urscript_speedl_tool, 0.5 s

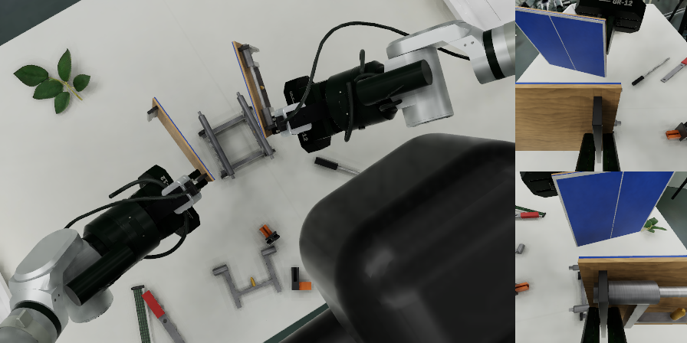R 35 997 236, -79 61 -12, -32 -22 92, 5. L -101 1007 142, 65 47 60, 58 20 -79, 5. Camera 1167, 0 99 16, 100 0 0

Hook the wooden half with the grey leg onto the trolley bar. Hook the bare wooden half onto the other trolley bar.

speedl(in_tool([0.017, -0.033, 0.011, 0.23, 0.25, 0.12]), a=5) # right
rq_move(255) # right
speedl(in_tool([0.030, 0.018, 0.040, -0.24, 0.09, -0.13]), a=5) # left
rq_move(255) # left
